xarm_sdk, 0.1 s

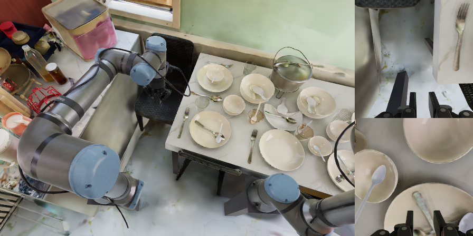R 216 -823 138, -1 19 -98, 1 -98 -19, 29. L 375 149 233, -14 4 -99, -27 -96 0, 19. Camera -177 30 1049, 49 2 -87, 5 -100 0
right.set_servo_cartesian([216.1, -823.1, 137.6, -169.3, 0.5, 0.8])
right.set_gripper_position(277)
left.set_servo_cartesian([375.2, 149.5, 232.8, 179.9, 8.1, -15.6])
left.set_gripper_position(180)

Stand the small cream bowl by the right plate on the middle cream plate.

right.set_servo_cartesian([252.9, -786.8, 143.4, -166.9, 0.1, 3.9])
right.set_gripper_position(271)
left.set_servo_cartesian([375.1, 149.4, 232.7, 179.9, 8.1, -15.6])
left.set_gripper_position(185)
